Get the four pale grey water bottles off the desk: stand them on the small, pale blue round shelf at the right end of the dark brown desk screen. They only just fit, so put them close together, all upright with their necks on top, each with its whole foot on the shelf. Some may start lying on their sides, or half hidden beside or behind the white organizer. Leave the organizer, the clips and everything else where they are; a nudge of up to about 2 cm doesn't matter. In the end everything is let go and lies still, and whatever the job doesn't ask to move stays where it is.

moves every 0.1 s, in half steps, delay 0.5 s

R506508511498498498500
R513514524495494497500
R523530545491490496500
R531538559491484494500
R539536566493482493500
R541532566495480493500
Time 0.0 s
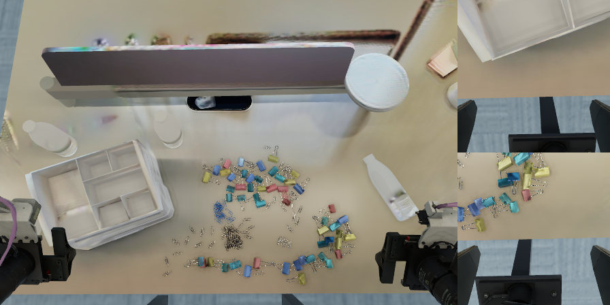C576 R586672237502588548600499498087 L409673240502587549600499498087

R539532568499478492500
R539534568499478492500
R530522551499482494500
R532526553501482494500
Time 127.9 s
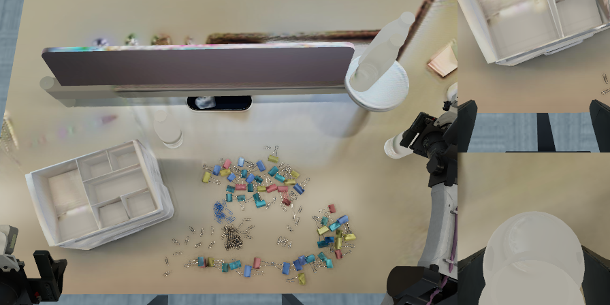C576 R632717314527570566593500462065 L410661236501576565600500500087

R499504496
R499504496
R499504496
R499504496
R499504496
R499504496
R499504496
R499504496498500500523
R499504496498500500523
R500502498498500500519
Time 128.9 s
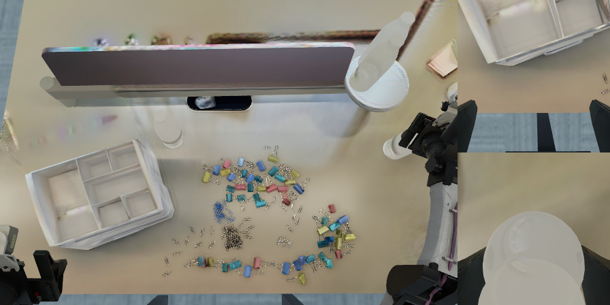C576 R632718314527570566593500462065 L410661236501576565600500500087

hold
hold
hold
hold
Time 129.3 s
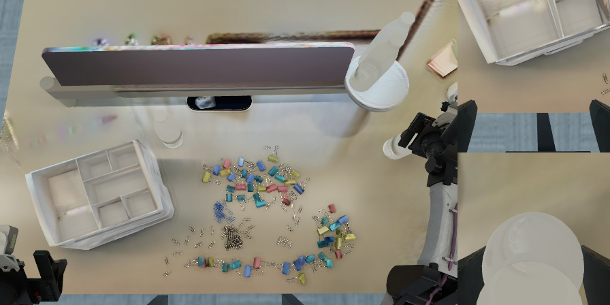C576 R632718314527570566593500462077 L410661236501576565600500500087

R500496500
R500496502
R499494496
R496494491
R491496475504500497500
R487494464507500497500
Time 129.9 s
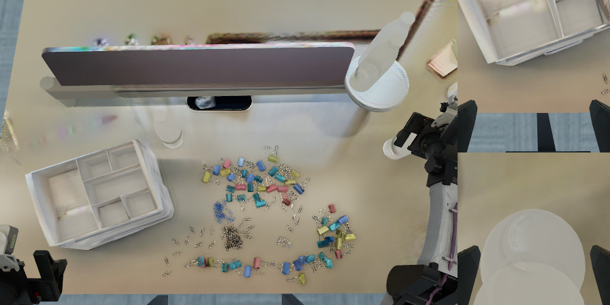C576 R632719314526571565593500462087 L410661236501576565600500500087

R486496468517500493500
R490496479526500489500
R493506483532500488500
R490520481532500488500
R490528479530500488500
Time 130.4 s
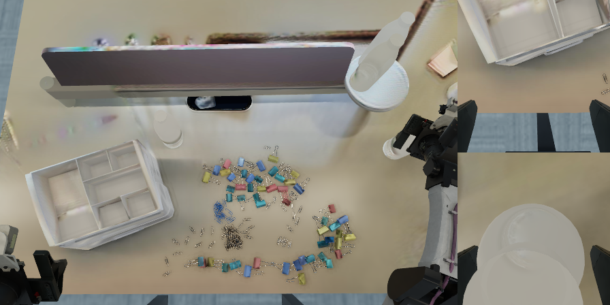C576 R632720312527570566593500462087 L410661236501576565600500500087

R490530479530500488500
R491526483532500486500
R491524485534500486500
R492528489534500486500
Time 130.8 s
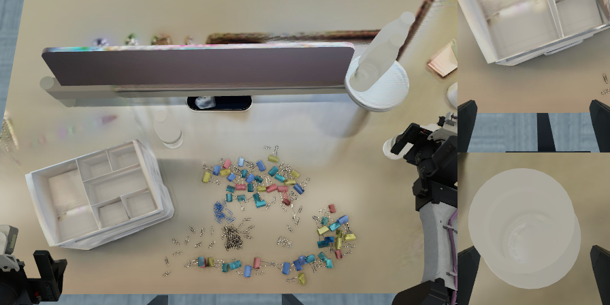C576 R631718311532553579593500462087 L410661236501576565600500500087

R493540493532500488500
R495566495528500489500
R495598497523500492500
R496606501511500496500
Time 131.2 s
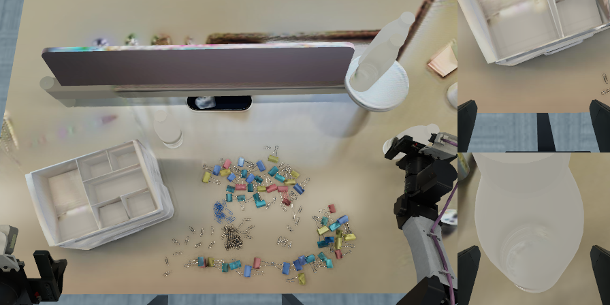C576 R631721311536530589593500462087 L410661236501576565600500500087

R499592504502500500500
R500564508502500500500
R500540512506500497500
R500530512
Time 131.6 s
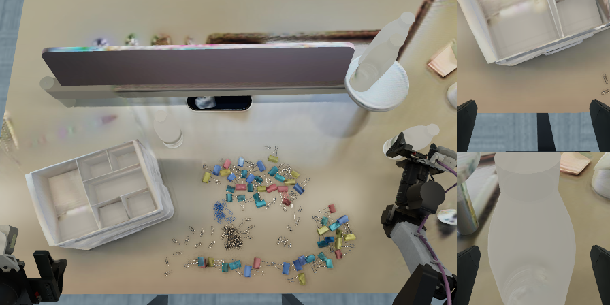C576 R632714312537495593593501463087 L410661236501576565600500500087

R500532512502500500500
R503532514502500500500
R501532514
R500534508
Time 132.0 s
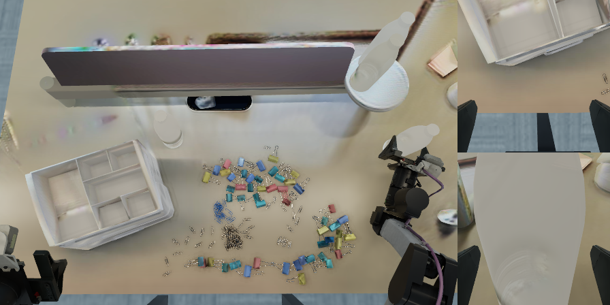C576 R632724313537490592593501463087 L410661236501576565600500500087

R496532503
R496532501
R496532501
R498530500
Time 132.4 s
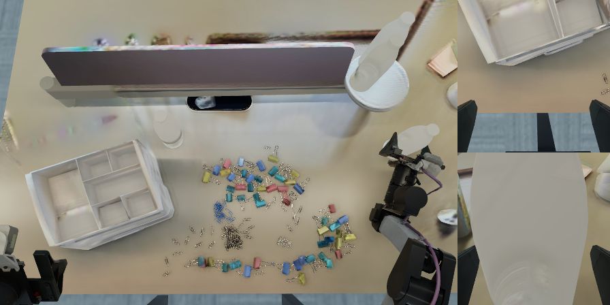C576 R633723315537485592593501463087 L410661236501576565600500500087

R498516500
hold
hold
hold
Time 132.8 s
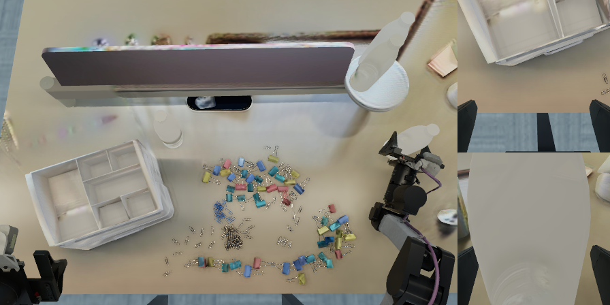C576 R633724316537484592593501463087 L410661236501576565600500500087

hold
R500498500502500500460
R500500500502500500460
R500502500500500500473
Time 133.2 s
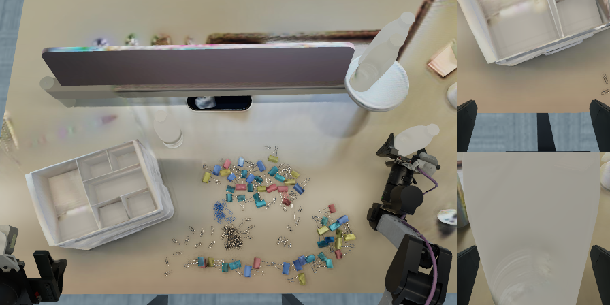C576 R632728316537486592593501463087 L410661236501576565600500500087

R500502500500500500479
R500502500500500500479
R500502500498500500479
hold
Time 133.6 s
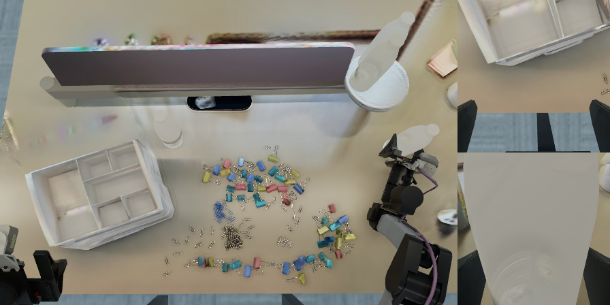C576 R633727316537485592593501463068 L410661236501576565600500500087

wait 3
R500490500
R500478500
R498442502500498500490
R494408501
R483368505504492497490
R471326509509486496490
R473330509519486492490
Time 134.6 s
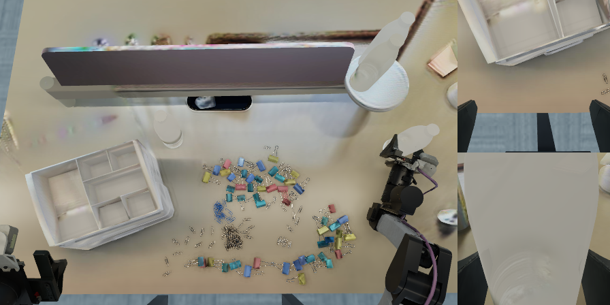C576 R633727316537485592593501463065 L410661236501576565600500500087

R477332508528488489490
R485346507532492488490
R491356506530494488490
R478314510529488491490
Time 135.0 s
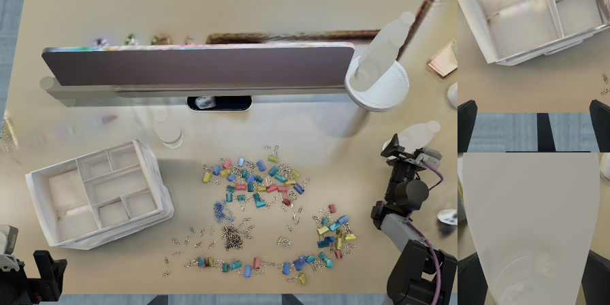C576 R632727316537497593593501463065 L410661236501576565600500500087

R478314510529488491490
R479318510532490488490
R487340506533492490490
R475332507525488493490
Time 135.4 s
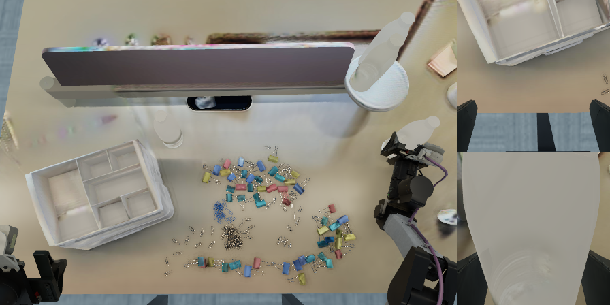C576 R630724317534500594594501466065 L410661236501576565600500500087

R476350504521488494490
R480348502527490491490
R486350501531492490490
R476328500527488493490
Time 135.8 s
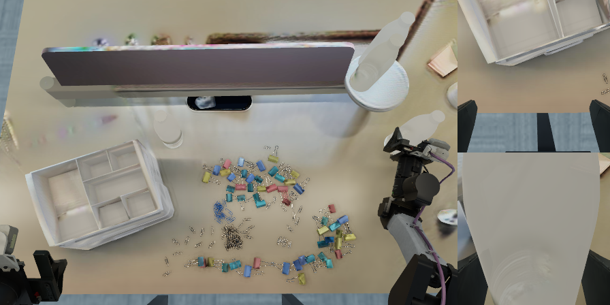C576 R628715318531498595595500469065 L410661236501576565600500500087

R477338498525490493490
R479340498527492493490
R485350497529494491490
R473330497525490493490
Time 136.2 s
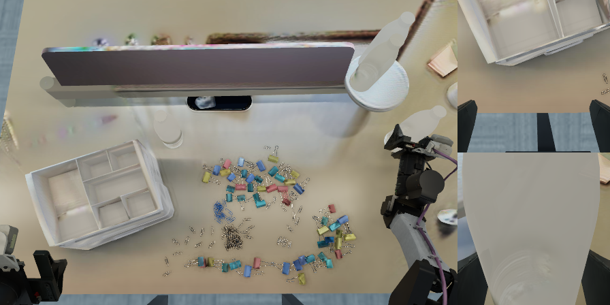C576 R626712319528499596596501472065 L410661236501576565600500500087

R477344494523490494490
R479346494527492493490
R484352493531494490490
R482354491527492493490
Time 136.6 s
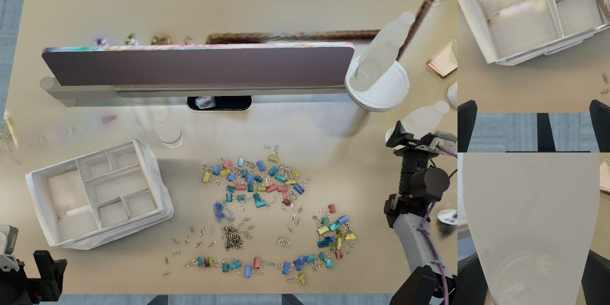C576 R624706320525498597597501475065 L410661236501576565600500500087

R478352490525492493490
R480352490525492493490
R483352487527494493490
R486360488527494493490
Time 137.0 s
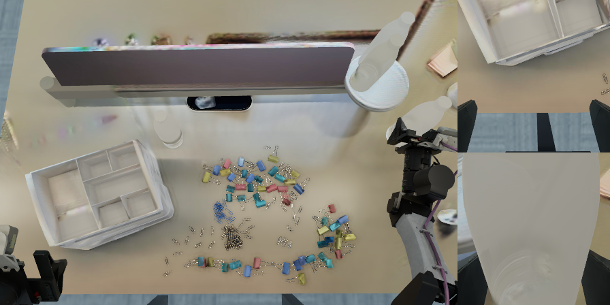C576 R623701321522499598598501478065 L410661236501576565600500500087

R490370488525496493490
R490378488525496493490
R490380488525496493490
R492386487523498494490
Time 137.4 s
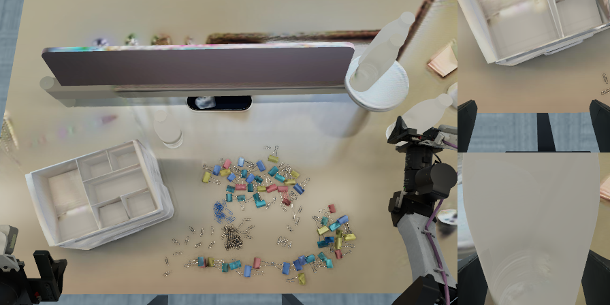C576 R621699321520499598598502480065 L410661236501576565600500500087

R494406489519498494490
R497440493513500495490
R500484498
R502520502
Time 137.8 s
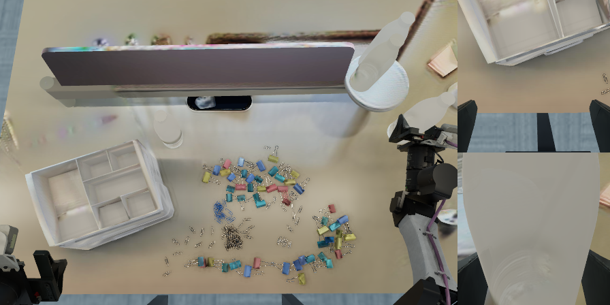C576 R621695321519497598598502481065 L410661236501576565600500500087

R503534504493500503490
R503534504493500503490
R503532504493500503490
R503532504492500501490
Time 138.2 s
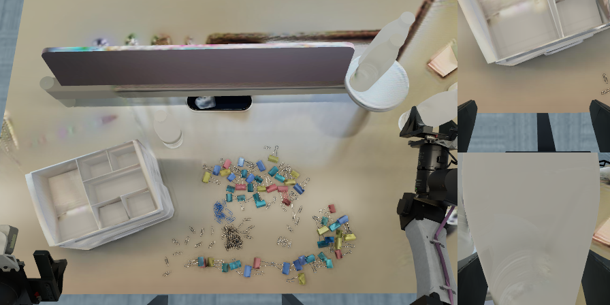C576 R620679320518485597598500482065 L410661236501576565600500500087

R503530504494500501490
R503526504
R503526504
R503526504
R503526516494502501490
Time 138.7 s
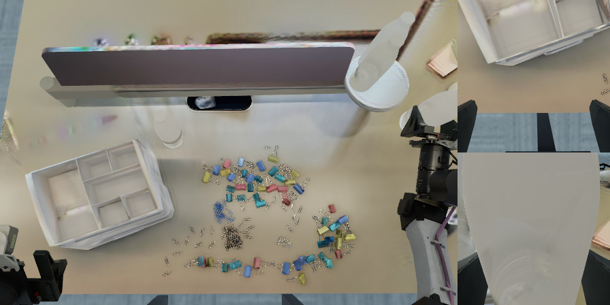C576 R620678320518484597598501482065 L410661236501576565600500500087

R503524528492502501490
R504516556494502501490
R501494579498500500490
R499470569
R498460567509502496490
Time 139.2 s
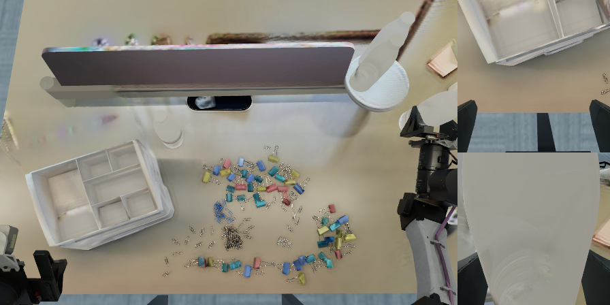C576 R620679320517485597598501482065 L410661236501576565600500500087

R501460573509504496490
R506464566509506496490
R504476566507506497490
R504480564506506497490
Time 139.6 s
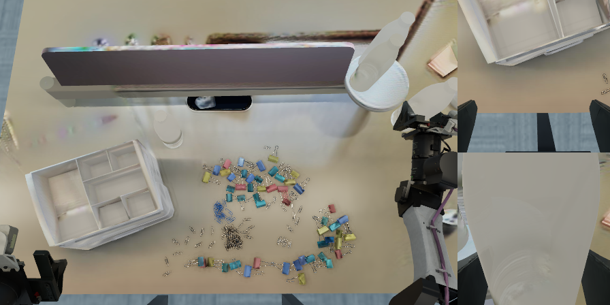C576 R620688329516495599599502484065 L410661236501576565600500500087

R503474550507506497490
R502474542507504497490
R501474538506504497490
R502476534506504497490
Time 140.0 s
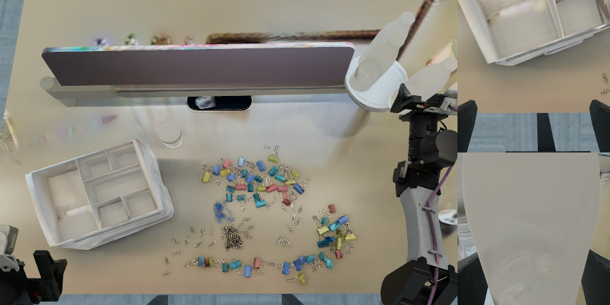C576 R619688340516494599599502485065 L410661236501576565600500500087

R501476528507504497490
R500478524507504497490
R500478520506504497490
R499478514506504497490
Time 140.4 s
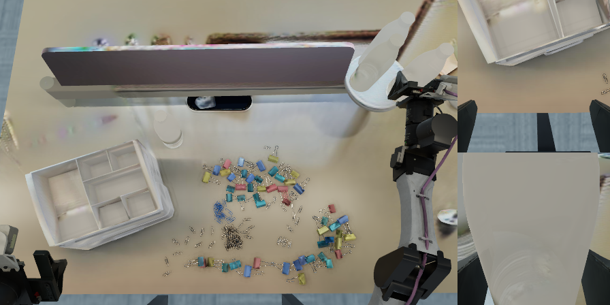C576 R619688348516493599599502484065 L410661236501576565600500500087

R498482513506504497490
R498488513506504497490
R498488509504504497490
R499492506504504497490
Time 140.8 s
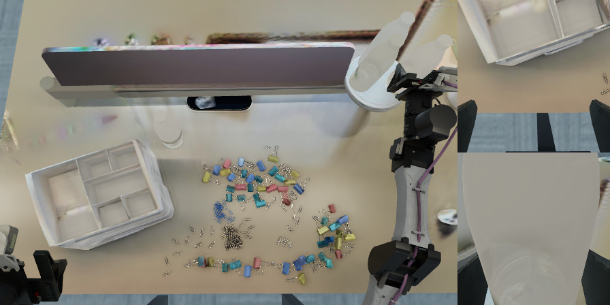C576 R619688354516493598599502484065 L410661236501576565600500500087

R499494504
R498494502
R498494502
R498496502
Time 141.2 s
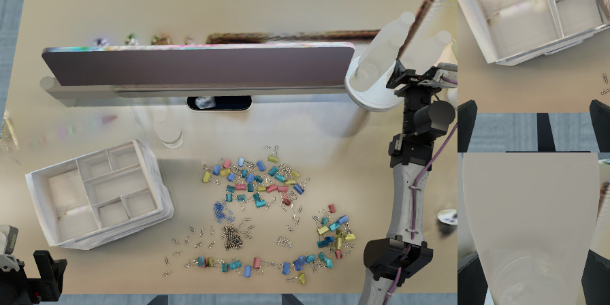C576 R619688357516492598599502484065 L410661236501576565600500500087

R498494502
R498494500
R498494500
hold
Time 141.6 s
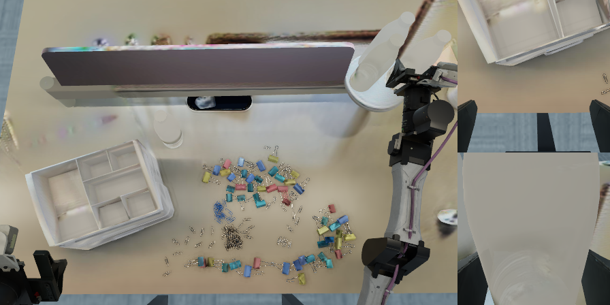C576 R619688357516491598599502484065 L410661236501576565600500500087

R502496500
R502496500
R502496500
R504496499
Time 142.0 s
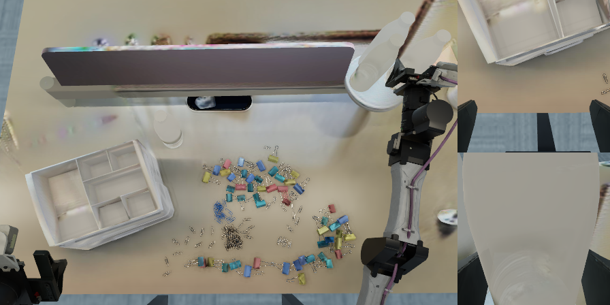C576 R619688357517491598599502483065 L410661236500576565600500500087

R502496500
R502496500
R502496498
R502496498
hold
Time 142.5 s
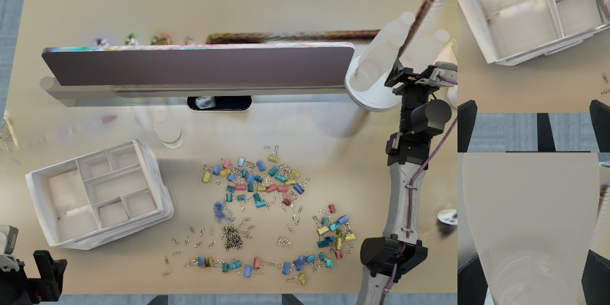C576 R619688357517491598599501483065 L410661236500576565600500500087

hold
hold
hold
hold
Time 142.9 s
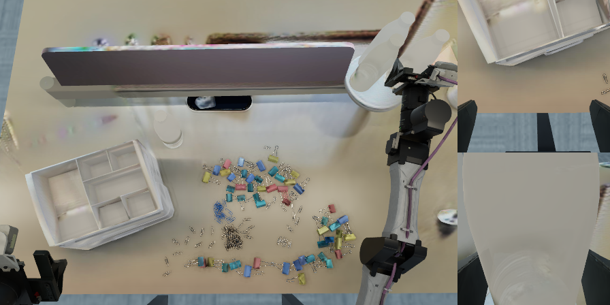C576 R619688358517491598598501483065 L410661236500576565600500500087

hold
hold
hold
hold
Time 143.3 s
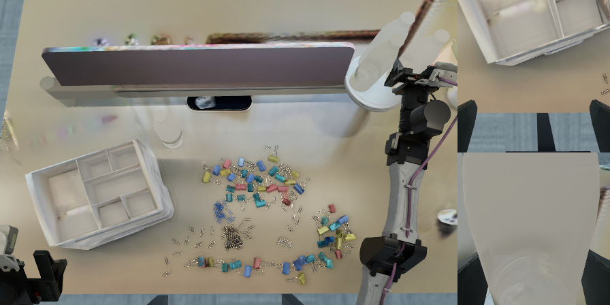C576 R619688358517489598598501483065 L410661236500576565600500500087

hold
R498496500500500500514
R498496500500500500512
R500496500500500500510
